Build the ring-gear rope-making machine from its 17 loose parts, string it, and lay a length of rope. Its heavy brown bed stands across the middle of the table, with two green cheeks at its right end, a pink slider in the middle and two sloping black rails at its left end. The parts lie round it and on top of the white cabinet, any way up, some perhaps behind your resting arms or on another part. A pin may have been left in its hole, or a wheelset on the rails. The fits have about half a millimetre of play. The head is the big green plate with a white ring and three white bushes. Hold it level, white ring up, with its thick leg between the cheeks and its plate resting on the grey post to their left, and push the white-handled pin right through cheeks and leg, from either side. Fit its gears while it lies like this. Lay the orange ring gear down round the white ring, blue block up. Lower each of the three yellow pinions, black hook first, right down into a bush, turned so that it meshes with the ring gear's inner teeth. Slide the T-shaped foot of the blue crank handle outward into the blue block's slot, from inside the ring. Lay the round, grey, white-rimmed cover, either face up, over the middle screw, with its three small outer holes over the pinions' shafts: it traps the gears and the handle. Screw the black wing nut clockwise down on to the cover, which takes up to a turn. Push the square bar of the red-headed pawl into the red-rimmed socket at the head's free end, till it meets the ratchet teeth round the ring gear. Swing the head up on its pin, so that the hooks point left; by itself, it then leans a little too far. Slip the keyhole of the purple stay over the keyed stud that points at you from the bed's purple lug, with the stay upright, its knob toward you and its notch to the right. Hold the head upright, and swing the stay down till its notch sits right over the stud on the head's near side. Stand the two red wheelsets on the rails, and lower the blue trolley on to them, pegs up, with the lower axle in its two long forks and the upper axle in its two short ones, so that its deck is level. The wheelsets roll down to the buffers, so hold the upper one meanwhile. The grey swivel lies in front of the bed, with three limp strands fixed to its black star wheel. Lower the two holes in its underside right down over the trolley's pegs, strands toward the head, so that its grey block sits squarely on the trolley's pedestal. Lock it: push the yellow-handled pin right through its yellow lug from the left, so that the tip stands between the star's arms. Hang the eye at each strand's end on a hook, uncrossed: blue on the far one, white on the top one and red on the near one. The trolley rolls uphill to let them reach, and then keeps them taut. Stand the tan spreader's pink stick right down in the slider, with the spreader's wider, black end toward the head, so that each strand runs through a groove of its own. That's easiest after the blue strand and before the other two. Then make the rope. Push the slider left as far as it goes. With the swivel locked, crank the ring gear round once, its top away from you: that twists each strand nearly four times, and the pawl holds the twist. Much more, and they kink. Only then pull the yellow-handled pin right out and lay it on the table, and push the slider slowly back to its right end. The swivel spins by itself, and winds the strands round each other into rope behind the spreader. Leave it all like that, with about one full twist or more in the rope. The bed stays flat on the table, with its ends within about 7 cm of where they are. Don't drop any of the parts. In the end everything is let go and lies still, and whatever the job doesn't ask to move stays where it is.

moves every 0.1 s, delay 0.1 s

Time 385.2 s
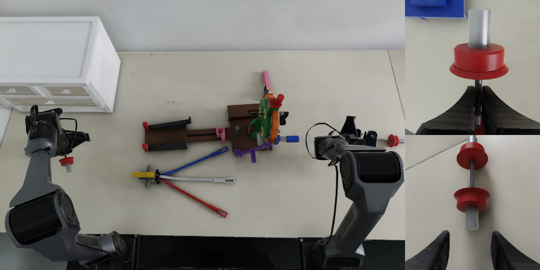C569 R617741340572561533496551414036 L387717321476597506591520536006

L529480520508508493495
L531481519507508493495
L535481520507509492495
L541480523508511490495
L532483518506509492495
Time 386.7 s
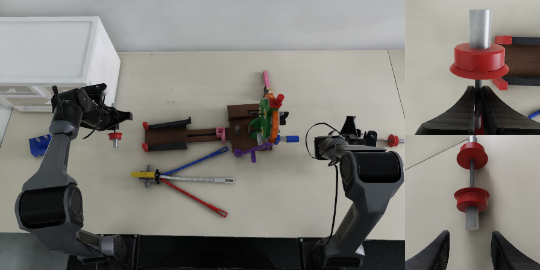C569 R617741340572561533496551414036 L425713340512598518599486509006

L537521513496504493495
L529514511498503494495
L529514510498502494495
L531516510497501494495
L536521509496501494495
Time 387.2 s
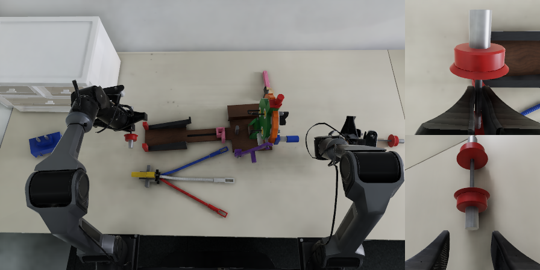C569 R617741340572561533496551414036 L436722342519598509598480506006

L529515508497501495495
L526514507498501495495
L523512506498501496495
L523512505498501496495
L521510505499500496495
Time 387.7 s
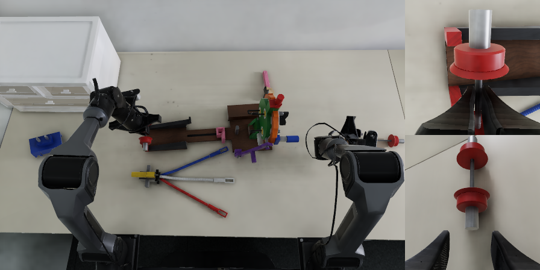C569 R617741340572561533496551414036 L445732342524597500597476507006

L516505505500500497495
L510504506
L507503506
L505504506502500498495
L505504505502500498495
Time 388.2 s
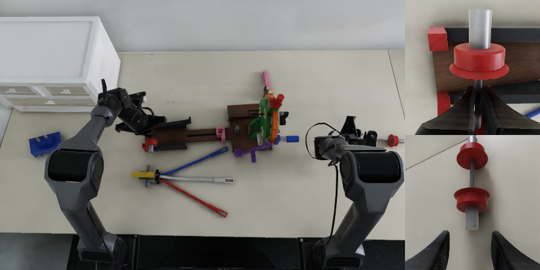C569 R617741340572561533496551414036 L448736343525597498597475507006

L504505504
L503506502
L503504502
L504501502
L504499502
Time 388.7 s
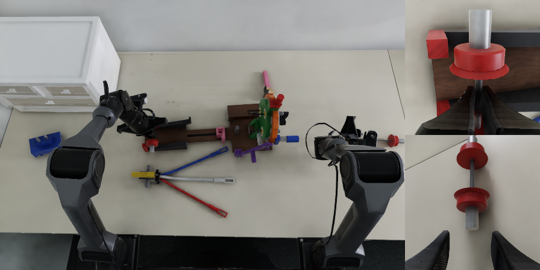C569 R617741340572561533496551414036 L448739343525597498596475508006

L504498502
L504498502
L504498502
L502498501
L501498501
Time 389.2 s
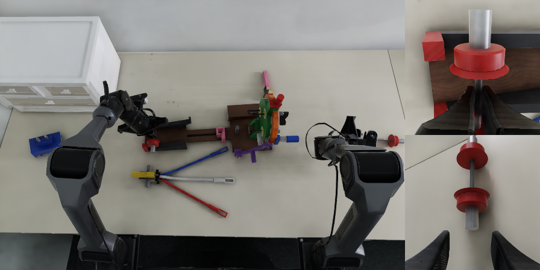C569 R617741340572561533496551414036 L449739343527596499596474507006

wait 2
L499502501
L498505501
L497507501
L497509500
L497510499
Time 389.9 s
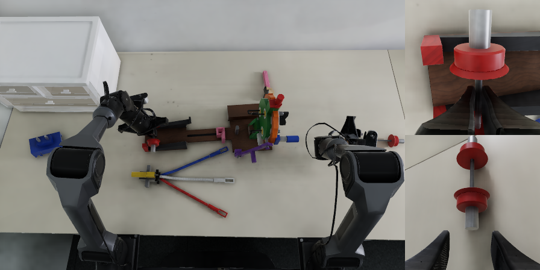C569 R617741340572561533496551414036 L449740344527596500596473506006

L497509499
L498509499
L498506499
L499505499
L499503499
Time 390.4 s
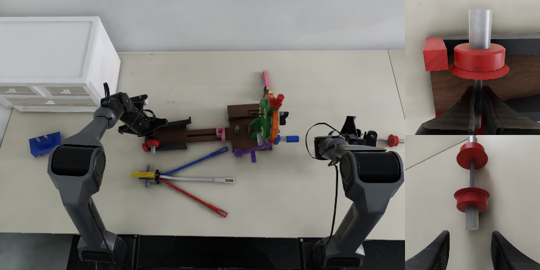C569 R617741340572561533496551414036 L448742344527596500596473506006

L499503499
L499503498
L499503498
L499502499
L499502499
L499502499
L499502499
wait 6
L499501499500500499514
L499501499500500499514
L500501500500500500510
L502497502
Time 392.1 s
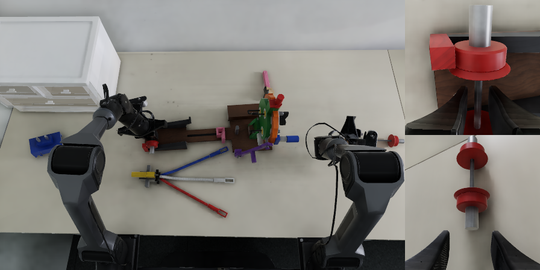C569 R617741339572561533496551414036 L447744343527596498596473507018

L503495503
L502496503
L501496503
L501496503
L501496502
L501497502
L501498501
hold
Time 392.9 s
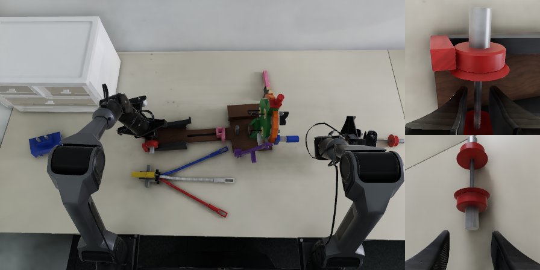C569 R617741339572561533496551414036 L447743344527596499596473507018

hold
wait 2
L497487500500500500540
L494475501500500500540
L486458500504498502536
L480448497507496504517
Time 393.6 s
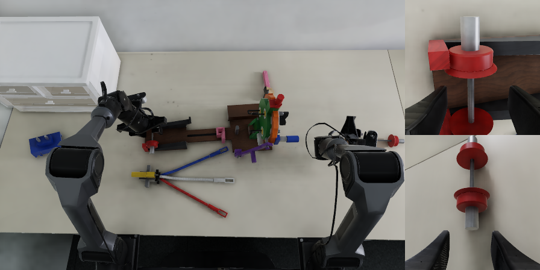C569 R617741339572561533496551414036 L448738345527596502596472506058

L473443493511493507506
L469443490514491508500
L462451485514489509500
L455459484514487510500
L451476485510488509500
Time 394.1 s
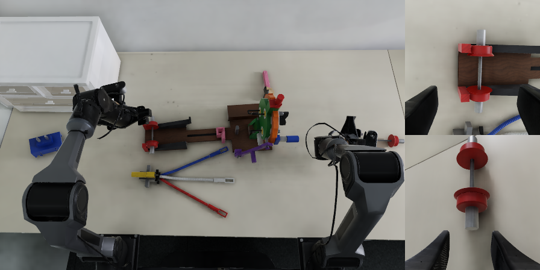C569 R617741339572561533496551414036 L437714343518596523597479511069

L450488488508489509500
L451496489505490509500
L452502489503491509500
L452506488501491508500
L452509487500492508500
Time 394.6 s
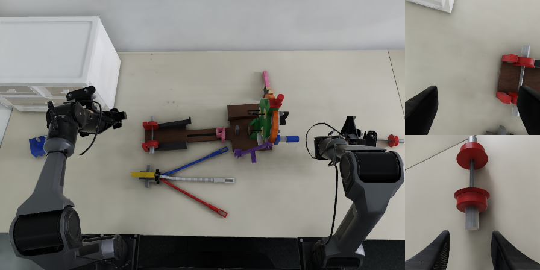C569 R617741339572561533496551414036 L419708339502594535597489523069

L453511487499493508500
L453512488499494508500
L453513488498494508500
L454514490497495507500
L454517492496496507500
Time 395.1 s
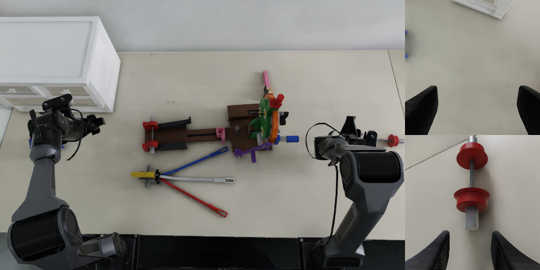C569 R617741339572561533496551414036 L401710334490593535594498534069

L454519492495496506500
L467515495496498504500
L467514499496499504500
L463515502495499504500
L457518503495499504500
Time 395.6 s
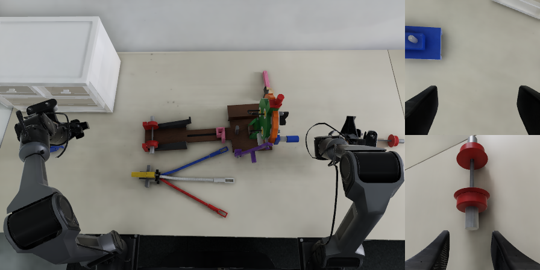C569 R617741339572561533496551414036 L386716333483594530593505538069

L455522503494500504500
L456523504494501503500
L460523505495501503500
L471517503496501502500
L475516501497501502500
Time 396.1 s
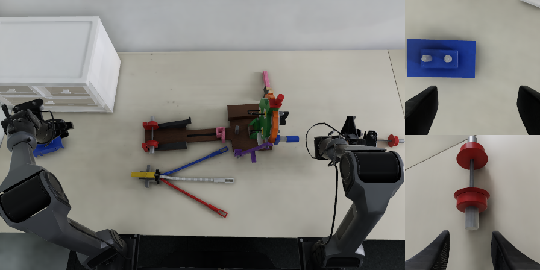C569 R617741339572561533496551414036 L371723335480595524592510537069

L478515500497501501500
L478515499497501501500
L481514499497501501500
L484512499
L486510498
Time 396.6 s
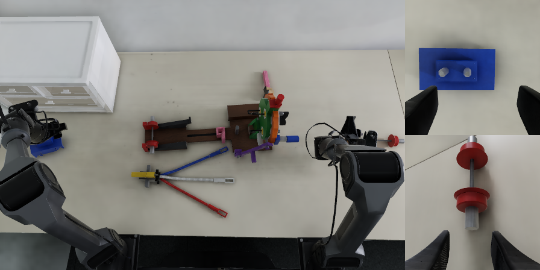C569 R617741339572561533496551414036 L363728336479595522592512536069

L487509498498500501500
L488509498
L488509498498500501500
L488509498
L491508498
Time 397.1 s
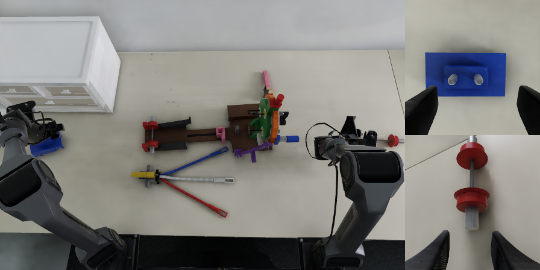C569 R617741339572561533496551414036 L360730336478595521592513536069

L493506498
L495505497
L495504497
L495504497
L496504497
L496504498
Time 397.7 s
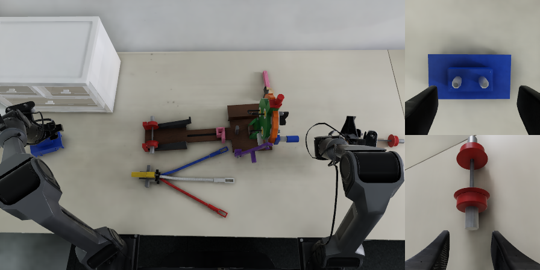C569 R617741339572561533496551414036 L359731336478595520592514536069

L498503499
hold
hold
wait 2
L497507501499500501500
L495513502
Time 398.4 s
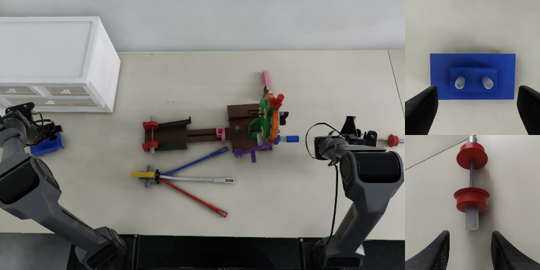C569 R617741339572561533496551414036 L358732336478595520592514535069

L494515503499500502500
L496510502
L497508502
L498508502
L499509502
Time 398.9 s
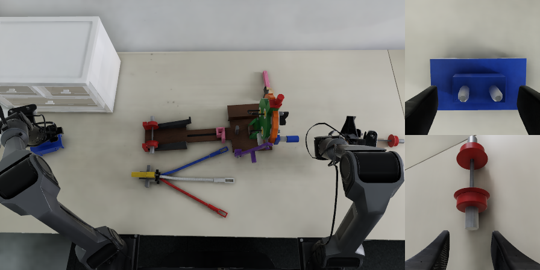C569 R617741339572561533496551414036 L356736336476595519593517534069

L499510502
L499507502
L499507501
L498507501
L499505501
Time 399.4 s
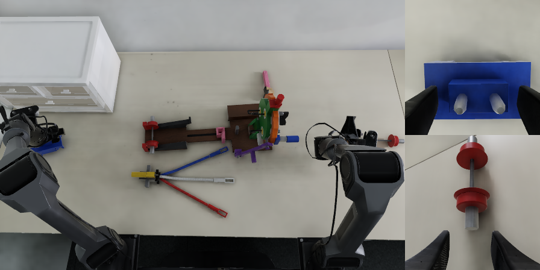C569 R617741339572561533496551414036 L355740337476595519593517534069

L499503501
hold
hold
hold
L500500500500499501460
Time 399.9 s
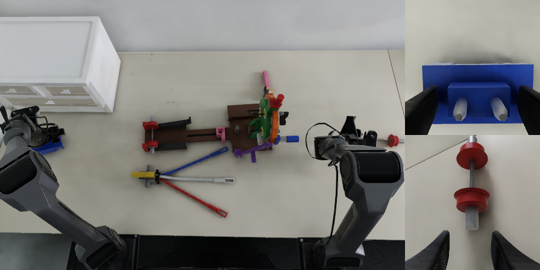C569 R617741339572561533496551414036 L355741337476595519593517534069

L500500500500499501460
L501500500500500500460
L501500500500500500460
L501500500500501500460
L501500500500501500460
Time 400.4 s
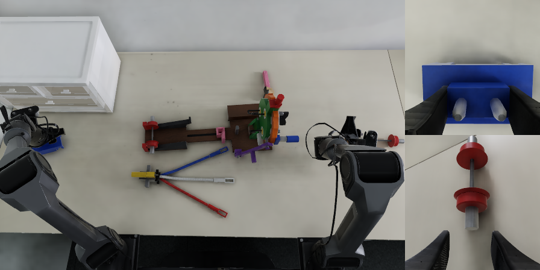C569 R617741339572561533496551414036 L355741337475595518592517535048

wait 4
R499500500497499500500 L500488500
R499500499495499500500 L500476500
R499500500496499500500 L504467490500498500490
R499498503 L507457483501496501490
R499497505 L505454485503496503490
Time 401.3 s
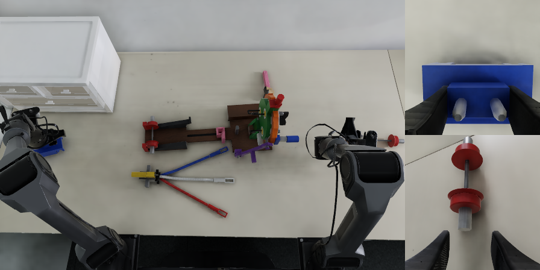C569 R618741338572563530497546411036 L357739334478596515593516534048

R499497505 L507454484505494505490
R499497505 L511455482505493505490
R499498505 L514458479505493505490
R499499503 L520458490506494505490
R499499502 L525457503507496504490
